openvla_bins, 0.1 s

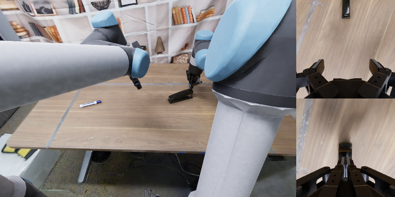R 251 -73 810, 2 70 72, 32 68 -66, 2. L -53 -81 654, 30 58 76, 32 69 -65, 85. Camera 633, -1 -69 -73

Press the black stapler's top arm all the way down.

120 122 118 128 128 128 131 128 128 128 128 128 128 255
